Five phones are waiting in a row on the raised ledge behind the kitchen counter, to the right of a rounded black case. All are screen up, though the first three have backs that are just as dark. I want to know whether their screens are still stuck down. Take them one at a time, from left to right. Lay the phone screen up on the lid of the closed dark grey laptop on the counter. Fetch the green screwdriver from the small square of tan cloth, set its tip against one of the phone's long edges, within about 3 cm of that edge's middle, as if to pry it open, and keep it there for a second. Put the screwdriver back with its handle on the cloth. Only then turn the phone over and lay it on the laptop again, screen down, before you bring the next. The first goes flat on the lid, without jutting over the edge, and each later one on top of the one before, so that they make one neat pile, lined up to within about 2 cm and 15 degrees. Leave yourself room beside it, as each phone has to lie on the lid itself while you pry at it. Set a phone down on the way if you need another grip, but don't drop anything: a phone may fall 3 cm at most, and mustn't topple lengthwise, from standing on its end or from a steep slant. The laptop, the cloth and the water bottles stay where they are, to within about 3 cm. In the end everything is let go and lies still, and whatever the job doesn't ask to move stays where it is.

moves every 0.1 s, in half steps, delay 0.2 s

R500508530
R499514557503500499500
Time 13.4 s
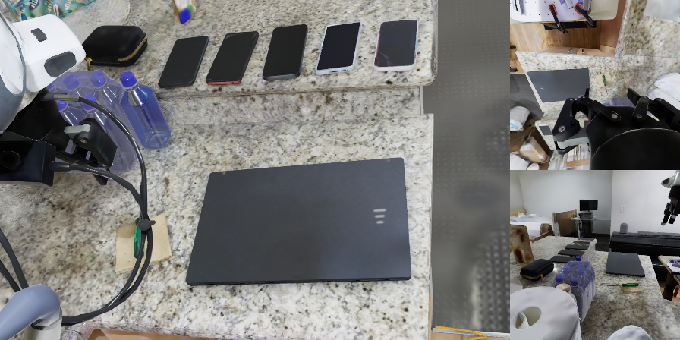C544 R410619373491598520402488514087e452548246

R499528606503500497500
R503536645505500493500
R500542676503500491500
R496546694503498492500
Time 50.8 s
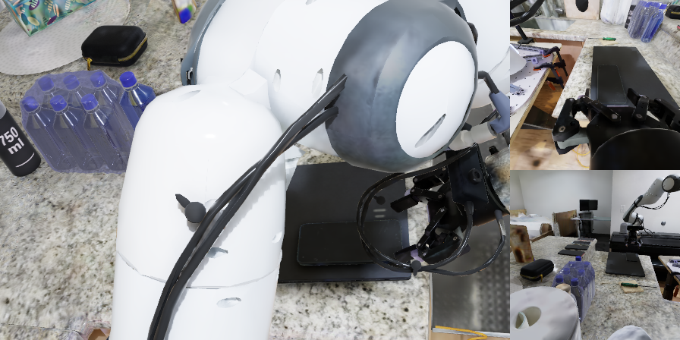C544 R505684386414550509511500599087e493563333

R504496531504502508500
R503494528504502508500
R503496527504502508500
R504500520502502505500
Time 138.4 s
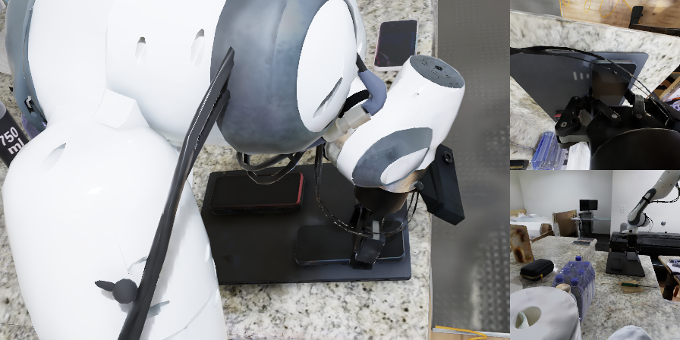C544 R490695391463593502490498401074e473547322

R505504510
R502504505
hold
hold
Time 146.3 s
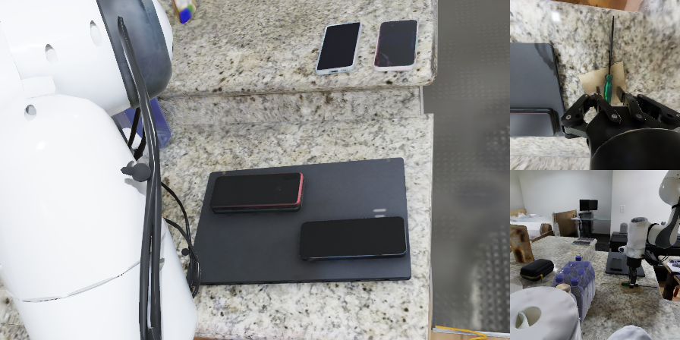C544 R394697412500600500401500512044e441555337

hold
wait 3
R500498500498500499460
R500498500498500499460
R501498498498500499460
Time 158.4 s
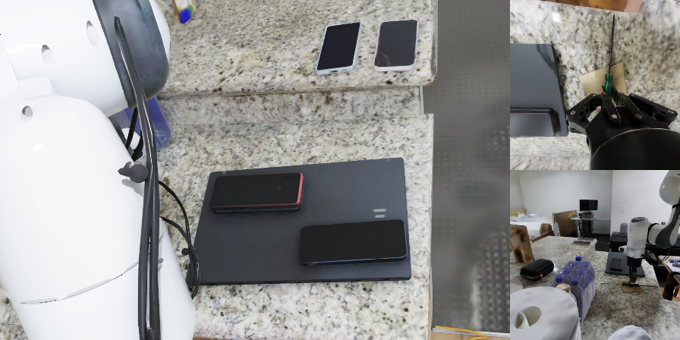C544 R394697411500600500401500512018e440555336

hold
hold
R501502498500498500522
R501502498500498500522
R501500498500500500522
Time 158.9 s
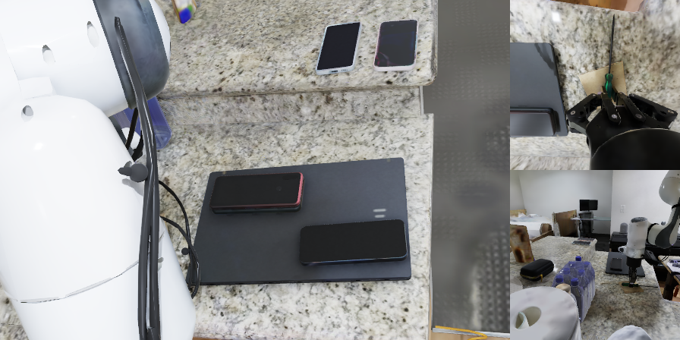C544 R394697412500600500401500512018e440555337

R501500498500500500513
R503496499
R500494500
R500494500
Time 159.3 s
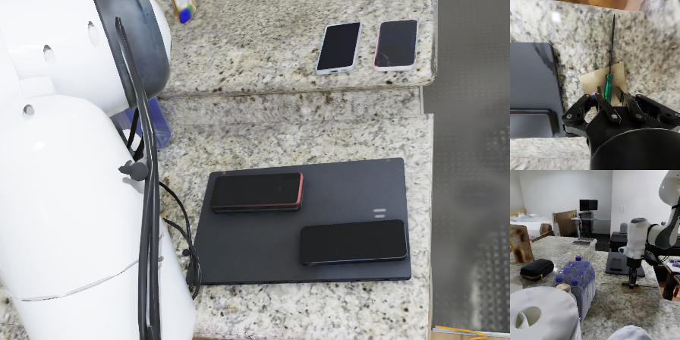C544 R394698412500600500401500512039e440555337

R500494500
R501494498
R501496498
R501496498
R501496498
R501466498500500500540
R503438499500500500540
R536408489493510508540
R567388477484522516536
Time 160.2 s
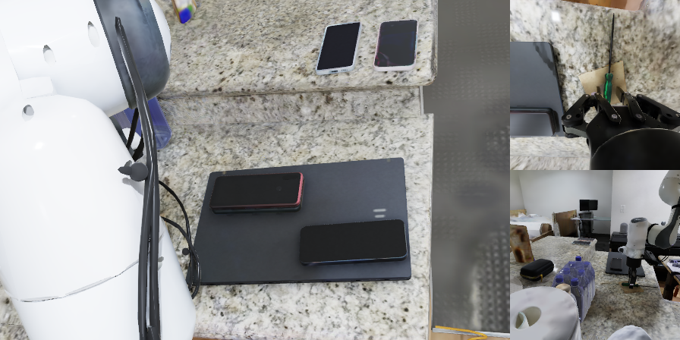C544 R394697412500600501401500512047e441554336

R617408462476536528527
R654436452469548534518
R675466442467554539509
R675484440467556541500
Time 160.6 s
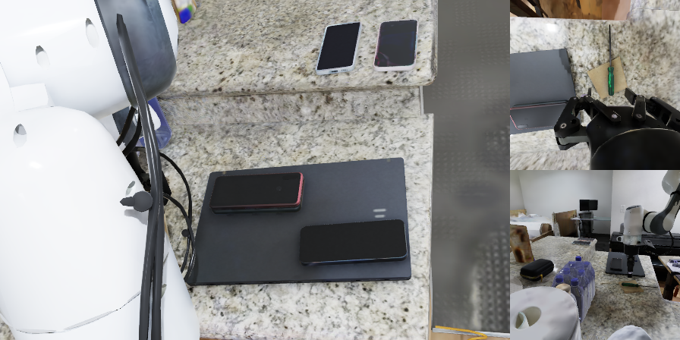C544 R403683413491599495404493525083e446549329

R671490441466556543500
R663492444468558544500
R659492451467558546500
R655492456469560546500
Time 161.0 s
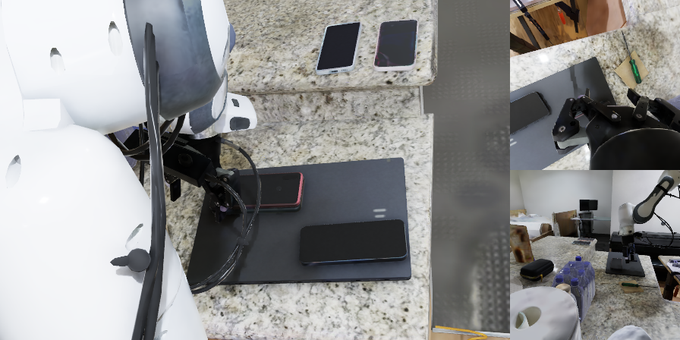C544 R435680405467593483421482558087e457545323

R651496461469560546500
R651502472468560548500
R651512480470560549500
R655520486470562551500
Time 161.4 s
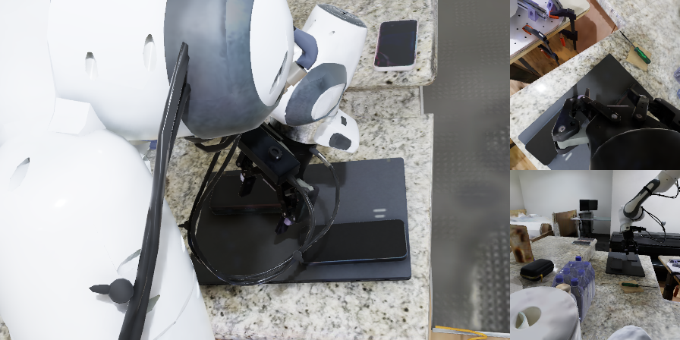C544 R458679398447583483444480580087e466546322

R658528489470562551500
R661530492468562550500
R651530497469558546500
R639528502472554543500
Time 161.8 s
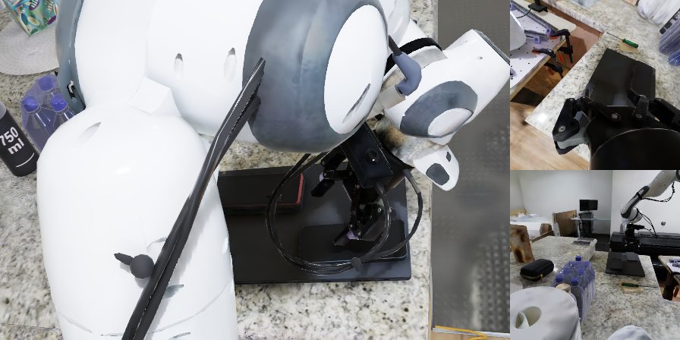C544 R486680391424565493480486597087e482553327

R607524509477544535500
R582518514482534528500
R546512520489520519500
R519506524493512514500
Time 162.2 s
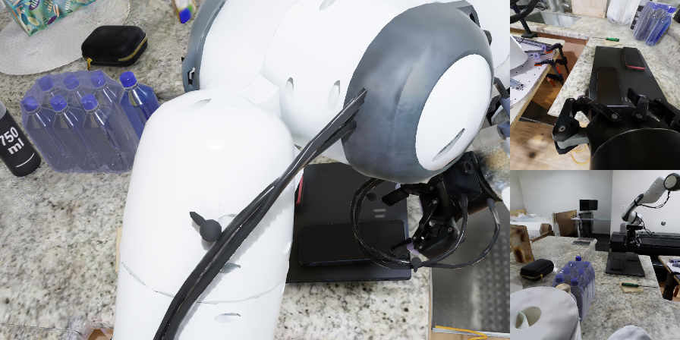C544 R503683387415553505503496600087e495562330

R505502523497506509500
R499500521499504508500
R499498516500504506500
R499500515500504506500
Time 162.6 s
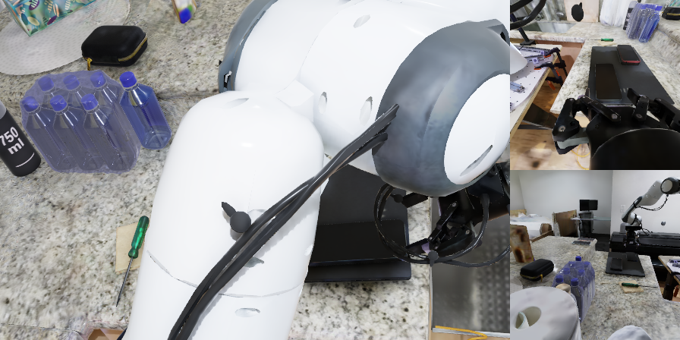C544 R508684388413549507508500600087e499567331

R500502513500504506500
R499504508
R501504504
hold
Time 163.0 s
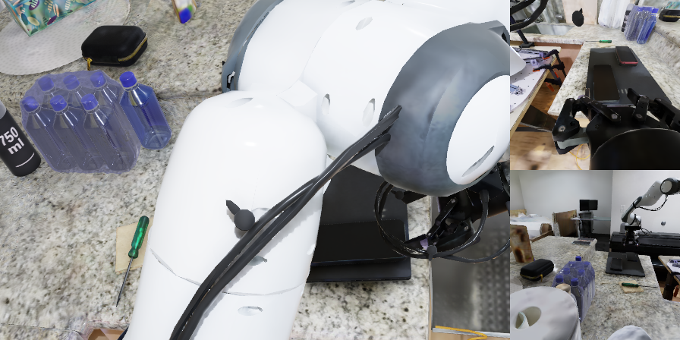C544 R507684390412547508510500600087e500568332

hold
R502496501
R501494498
R501496498
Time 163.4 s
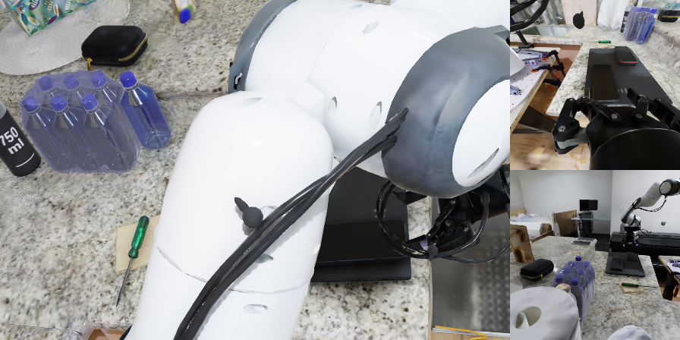C544 R507685390412546509510500599087e500569332

R499496497
hold
R496498499
hold
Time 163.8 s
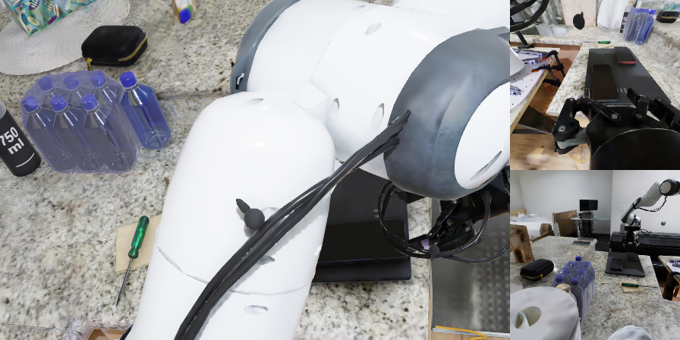C544 R507684390412546509510500599087e501569332

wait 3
R485520501
R471542505500496500500
R462556506
R459566507
R471556505
R484542503
R495528502
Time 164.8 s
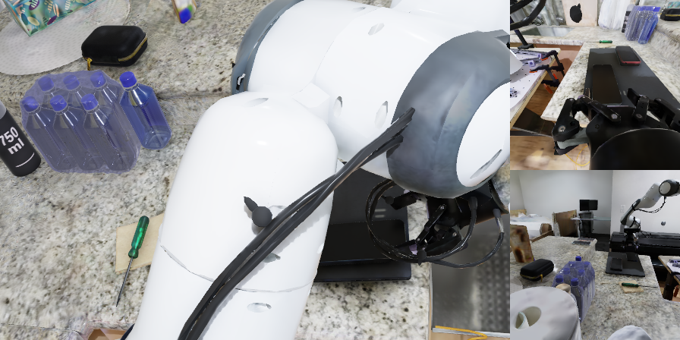C544 R503689391411545507509502600087e501570333

R501520503504500495500
R501518503506500496500
R500516500
R498512499
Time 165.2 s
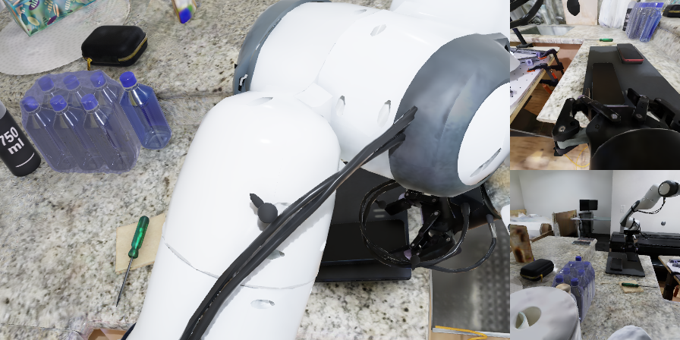C544 R501691391411546507509501600087e501571334

R498508499
R500504500
hold
hold
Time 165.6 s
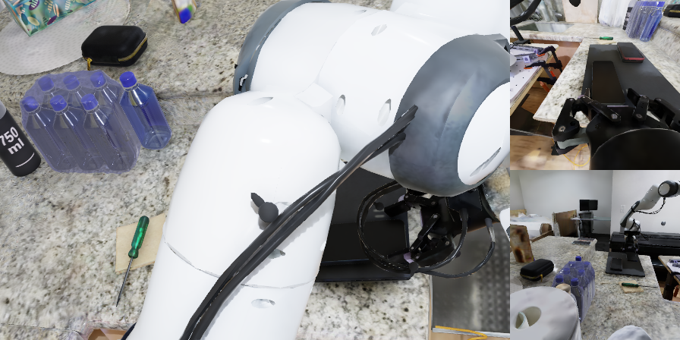C544 R501693391412546508509500600087e501571334

hold
hold
hold
hold
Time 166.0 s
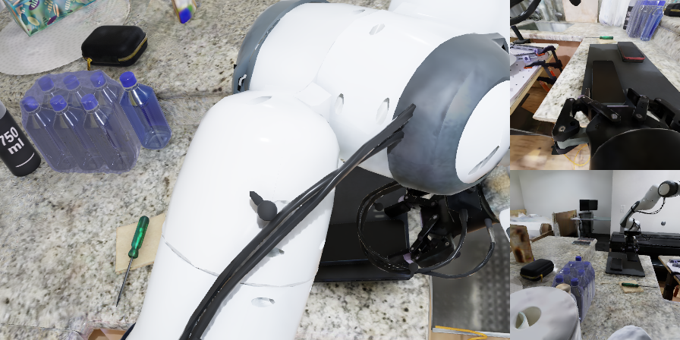C544 R501693391412547508509500600087e500571335

hold
R500498500500500500460
R500498500500500500460
R500498500500500500460
R500498500500500500460
R500498500500500500460
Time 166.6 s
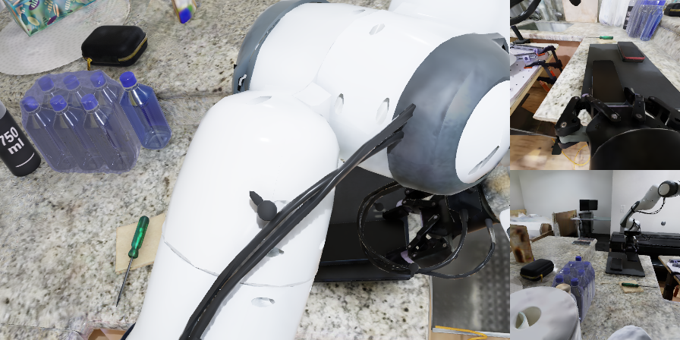C544 R501693391412547508509500600074e500571335

R500498500500500500460
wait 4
R524496498500502500490
R547496493500504500490
R563496490
R567496489499506502490
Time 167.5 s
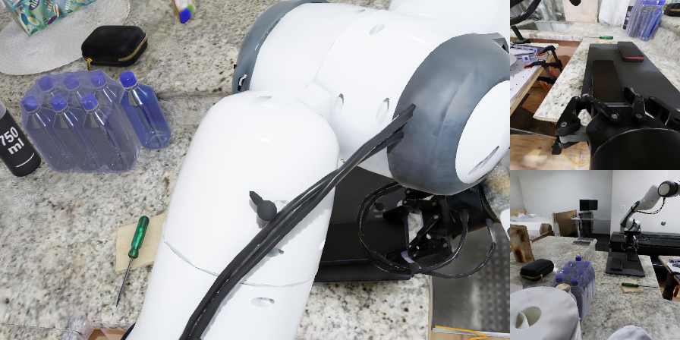C544 R502693391412547508509500600074e501572335

R549498492
R528500493498500506490
R510500495498498506490
R501500496498496506490
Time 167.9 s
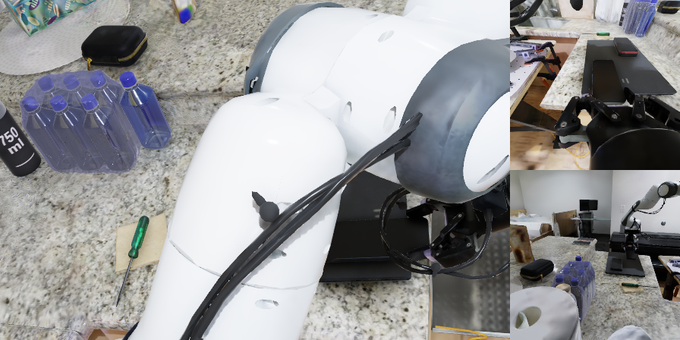C544 R511693390414549512513499599074e503572334

R499500496498496506514
R499500496498496506513
R501500496498496506513
R503502497497498503508
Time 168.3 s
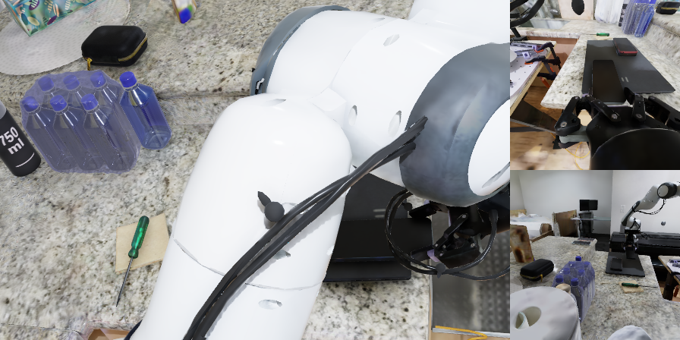C544 R511693390413548512513499599077e503573334

R503504497
R503504497
hold
hold
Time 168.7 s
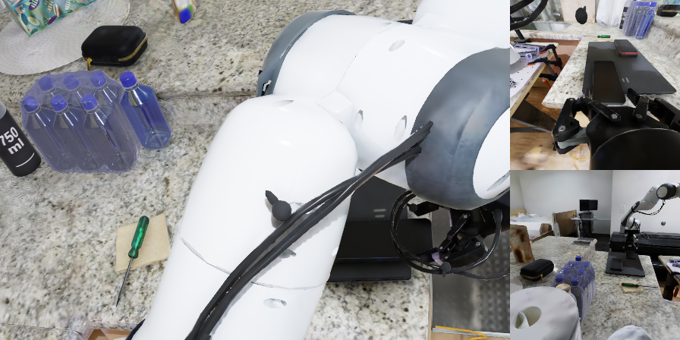C544 R511693390412546510511500599087e504575334

hold
hold
hold
R500516500
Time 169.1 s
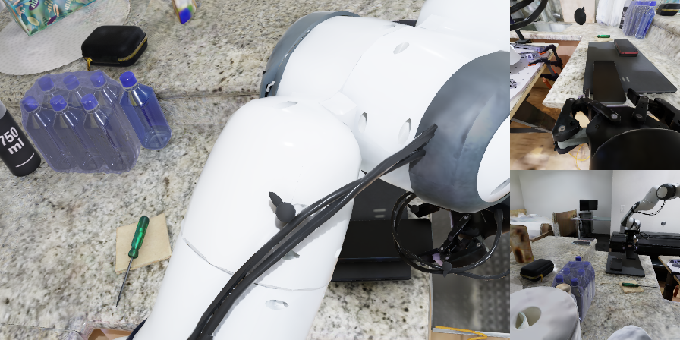C544 R511693390412546510512501599087e505575334

R500532500
R500530500
R502528501
R503520503
R505512504
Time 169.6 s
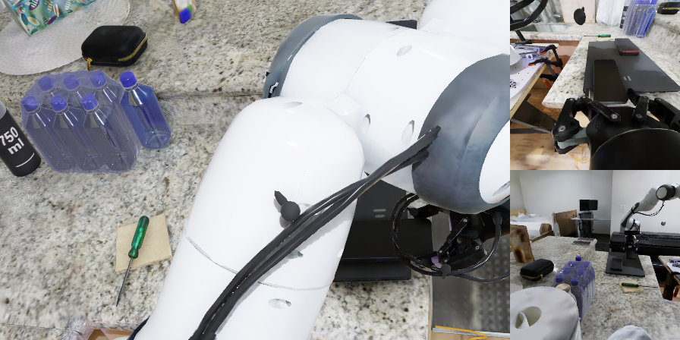C544 R511695389411545510512502599087e505576334

R507508505
R505508504
R503506503
R501506503
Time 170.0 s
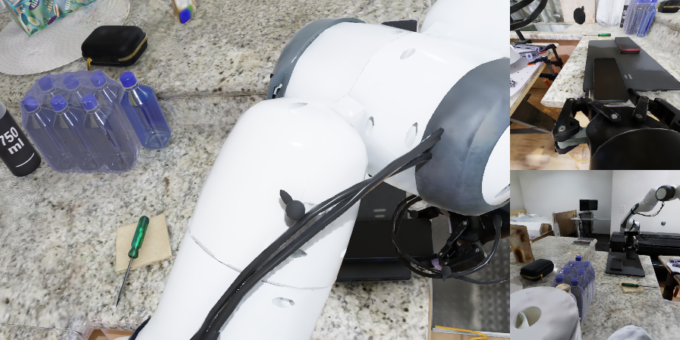C544 R511696389411546509512502599087e506577335

hold
hold
hold
hold
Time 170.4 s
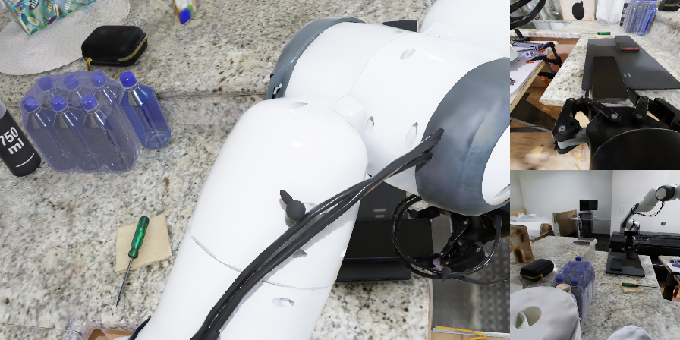C544 R512697390412547510512501599087e506577335

hold
hold
hold
R500498500500500500460
R500498500500500500460
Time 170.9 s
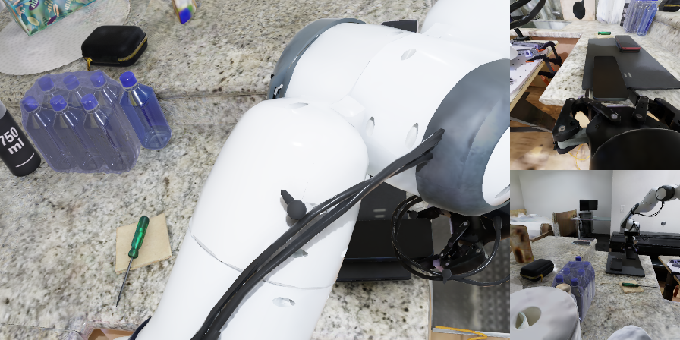C544 R511697390412546510511501599087e506577335

R500498500500500500460
R500498500500500500460
R500498500500500500460
R500498500500500500460
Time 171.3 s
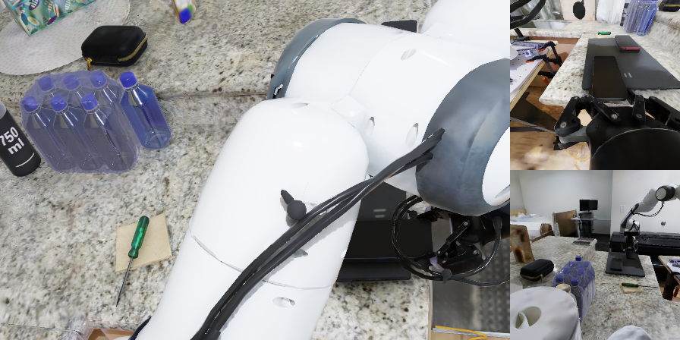C544 R511697390412546510511501599075e506577335

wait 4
R500490500
R500484500
R497464501
R496444501
R487418506506498500490
R476398509511494499490
R457382513525486500490
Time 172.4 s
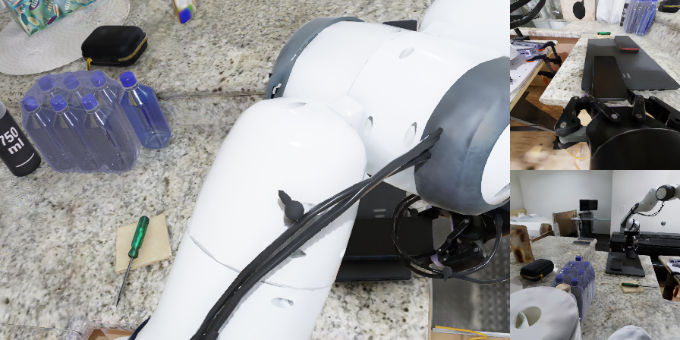C544 R512695390412547510511500599075e505576334

R442374516538478500490
R428374519556468498490
R418376522571462497490
R411382526588456497490
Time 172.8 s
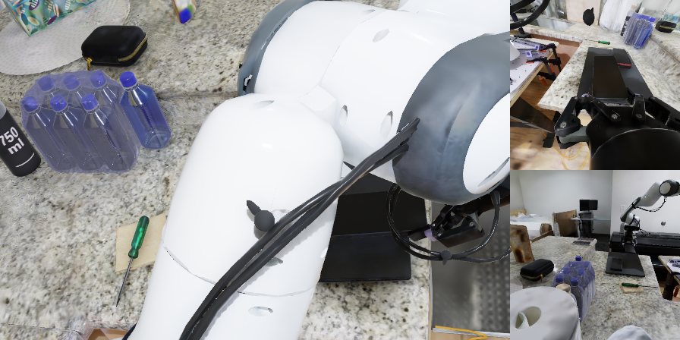C544 R509682394412547510504486599075e501569331

R405386529598452498490
R402400532611446498490
R402412534620444497490
R401436536628440496490
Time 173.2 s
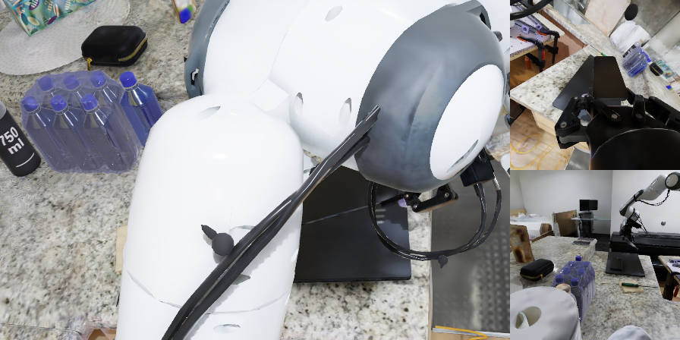C544 R496665401411545509477440577075e494560327

R400454537633440495490
R403474543635442494490
R404484545637442495490
R407488544637444495490
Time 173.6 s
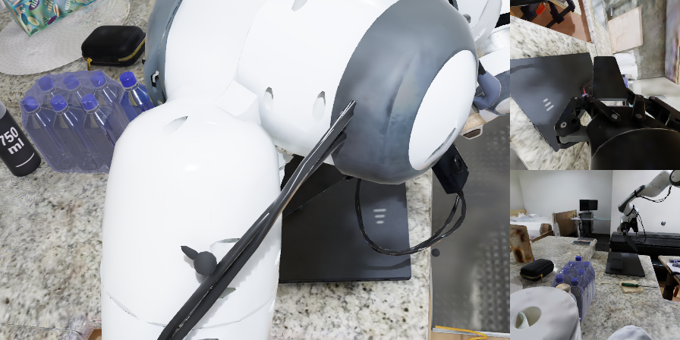C544 R484658407409542508461411523075e490556326

R410488545635446494490
R417492543631450495490
R424496543627452495490
R431502540616458496490
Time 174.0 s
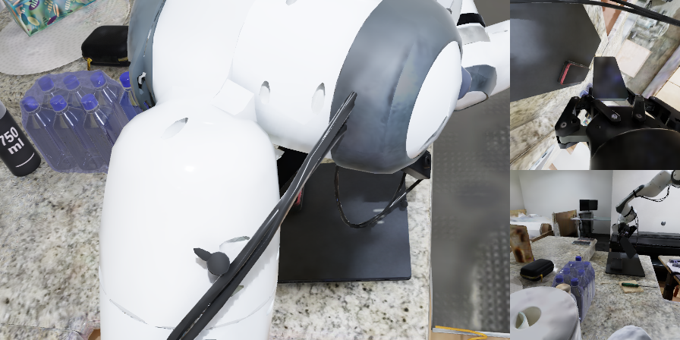C544 R468657415408539508464427442075e488556327

R436506539607462497490
R446510534592468498490
R453510530581472498490
R466506524561480500490
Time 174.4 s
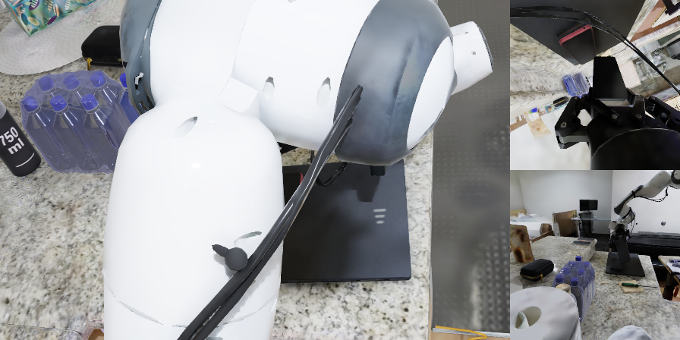C544 R459658421408537508480471406075e487557329

R476504519546486501490
R486498516528494503490
R494496513516498503490
R496494511509500503490
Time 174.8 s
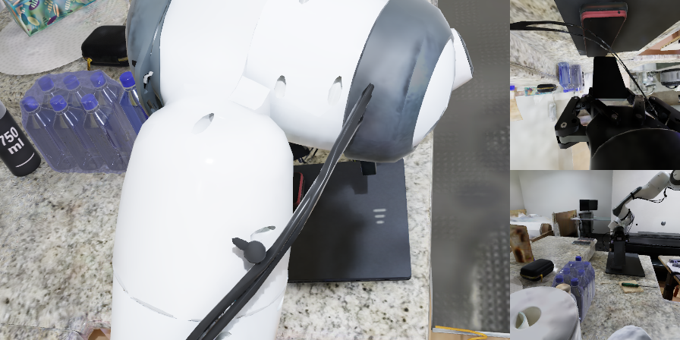C544 R454660423407536508490496401075e488558330

R497492509506502502490
R497492509506502502490
R497492509
R497492508
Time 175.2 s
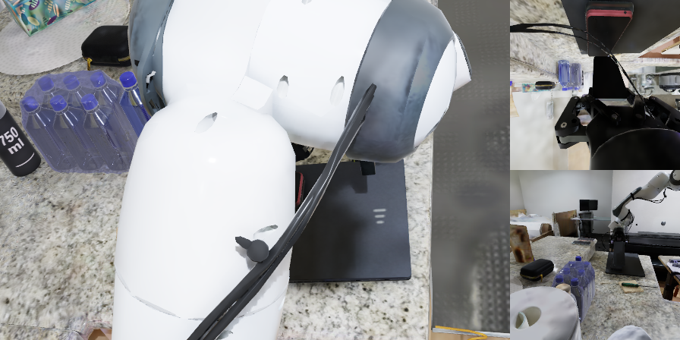C544 R454661423407536509490498401075e488558331

R498496506
R499498502
hold
hold
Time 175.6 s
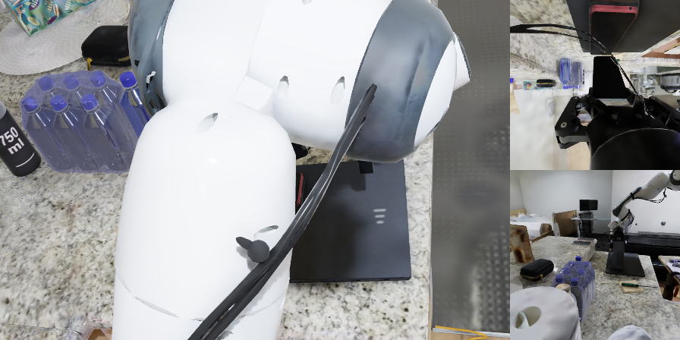C544 R454660424407535510489500401075e488559331

hold
R501514503
R501528503
R510538501499500496490
R517542500498500493490
R527548497496498486490
R534552495496498480490
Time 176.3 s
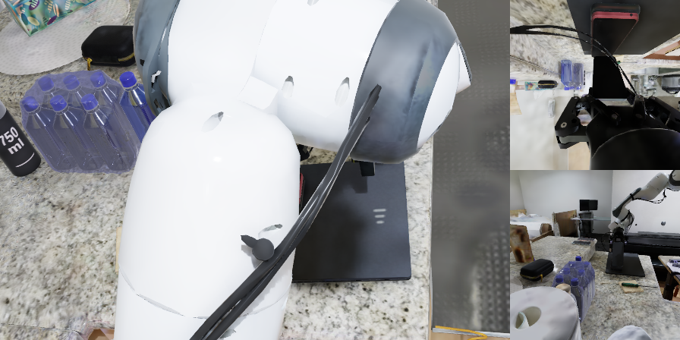C544 R454662424407535511488500401075e489559331

R539564492496496475490
R539570492495496473490
R533578490493496470490
R529582491493494470490
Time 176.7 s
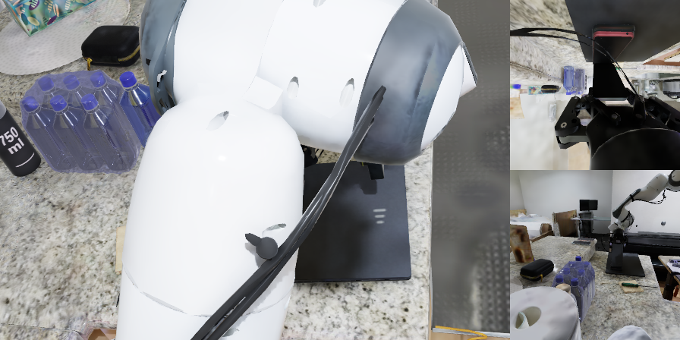C544 R458667425410541512487501401075e489560332

R520582490493494470490
R515578488492494474490
R511564487493494478490
R509558486492496480490
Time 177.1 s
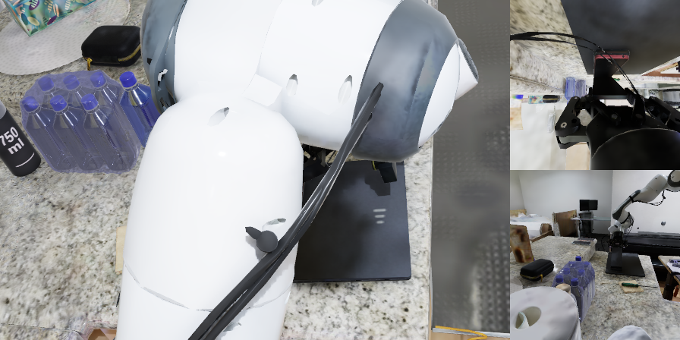C544 R462675425415551512487502401075e489561333

R510552484493496483490
R508548484493496483490
R508544484493496485490
R506542483493496485490
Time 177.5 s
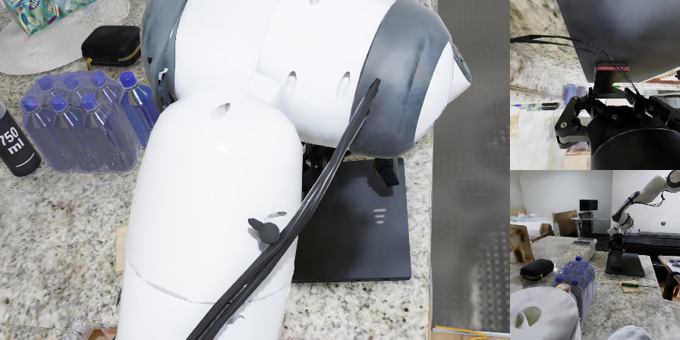C544 R463681425418557512487502401075e488562335

R506542483493496485490
R503542484493496485490
R503538484492496487490
R503532484493496489490
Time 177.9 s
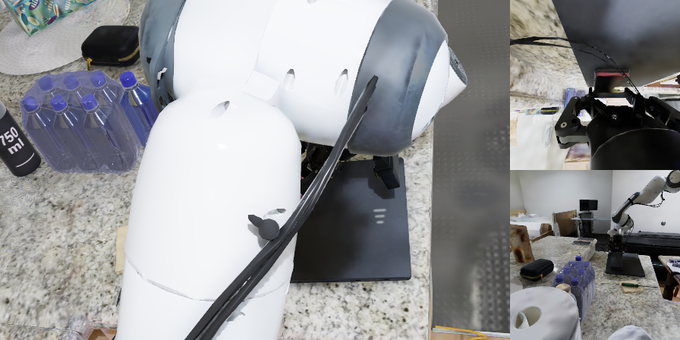C544 R463684425421560512487502401075e488562335

R504526482493496491490
R506522483493496491490
R506520483493496491490
R506520483493496491490
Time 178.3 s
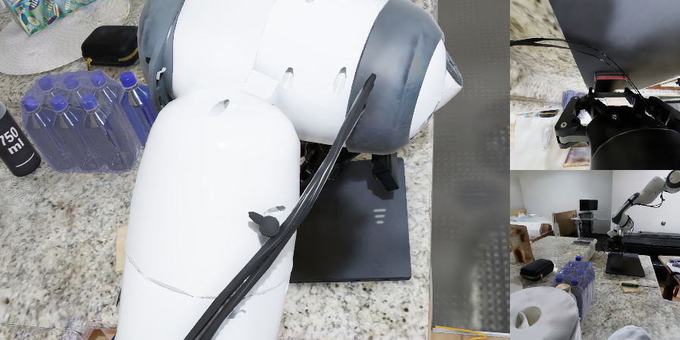C544 R463686425422561511487502401075e487562336

R505516487494496494490
R501510490496498494490
R502506494
R501502496
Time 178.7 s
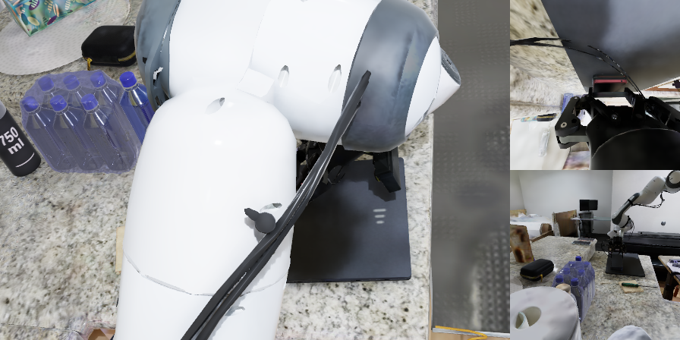C544 R464688424424564508489500401075e487563337

hold
R501496498
R500496500
R500494500
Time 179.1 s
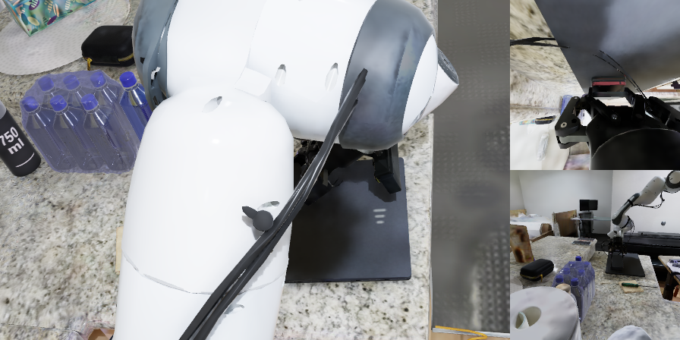C544 R464689423424565508489499401075e486563337

R500494500
R500494500
R500494500
R500494500
R500494500
R500496500501500503514
R500496500501500503512
R500496500501500503512
R498496499499500502506
hold
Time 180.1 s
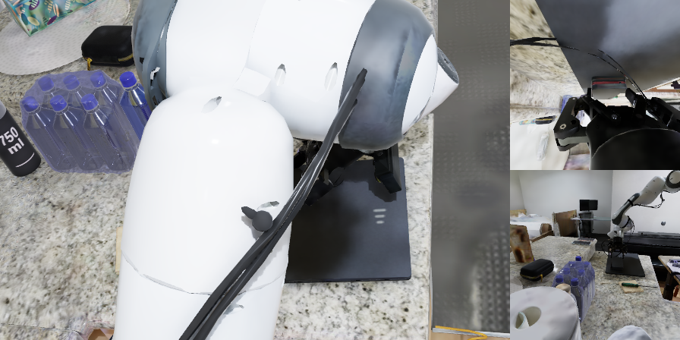C544 R464689423424565508489499401084e486562337

R497500497
R497500497
hold
hold
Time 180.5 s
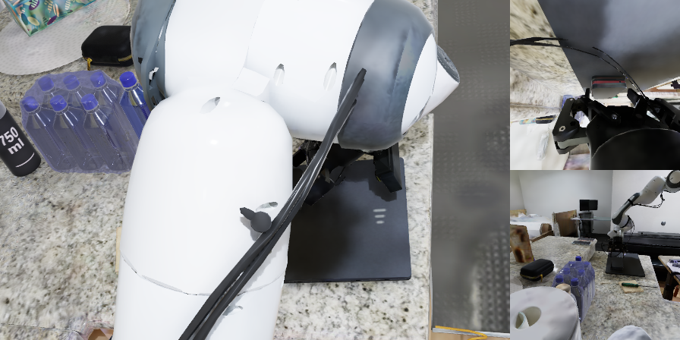C544 R464689423424565508489499401087e486562337

hold
hold
R508476503
R514450503
R531412526497520497500
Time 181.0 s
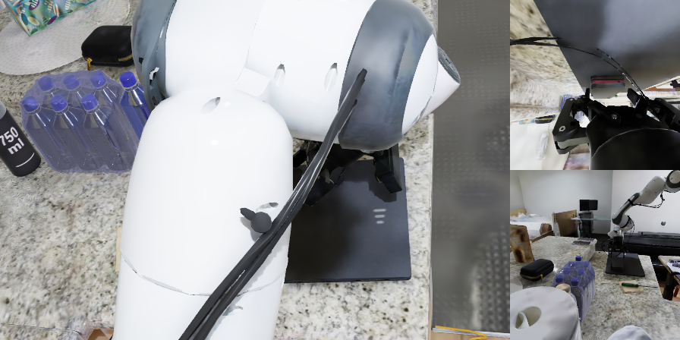C544 R464688423424564508489499401087e486562336

R547384548493538491500
R550384575486558487500
R546396588482570483500
R541416595481578481500
